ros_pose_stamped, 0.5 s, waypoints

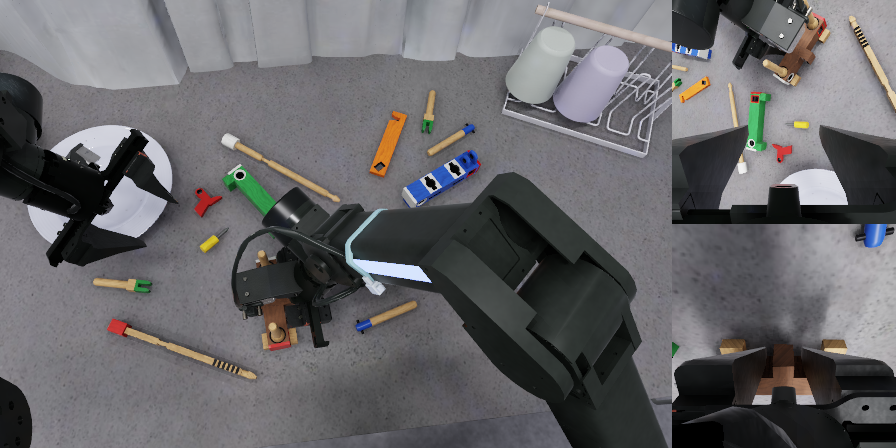R 346 11 26, 3 35 -94, -100 8 0, 33. L 443 145 194, -12 -51 -85, -47 78 -41, 65. Camera 157 6 756, 36 -11 -92, -29 -96 1
right_pose: {position: {x: 0.3463, y: 0.0106, z: 0.0255}, orientation: {x: -0.666, y: 0.725, z: 0.120, w: 0.130}}
right_gripper: {position: 0.0332}
left_pose: {position: {x: 0.4431, y: 0.1453, z: 0.1940}, orientation: {x: 0.221, y: -0.936, z: 0.245, w: 0.122}}
left_gripper: {position: 0.0655}

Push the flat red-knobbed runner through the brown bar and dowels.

right_pose: {position: {x: 0.3447, y: 0.0009, z: 0.0487}, orientation: {x: -0.666, y: 0.724, z: 0.119, w: 0.132}}
right_gripper: {position: 0.0337}
left_pose: {position: {x: 0.4431, y: 0.1455, z: 0.1941}, orientation: {x: 0.221, y: -0.936, z: 0.246, w: 0.122}}
left_gripper: {position: 0.0662}
